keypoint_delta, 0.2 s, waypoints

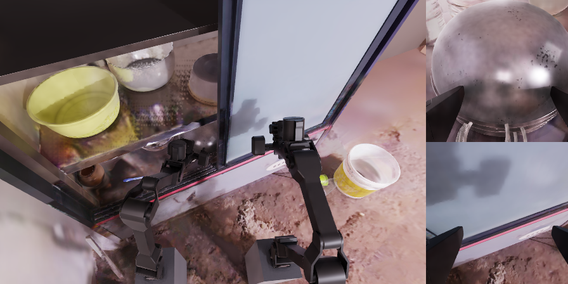R 212 656 465, -7 66 75, 100 1 8, 86. L -94 852 564, 29 47 83, 94 1 -34, 86. Camera 932, -1 82 57, 100 1 0

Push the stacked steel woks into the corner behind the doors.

R500500500 L505503508501494503501495503
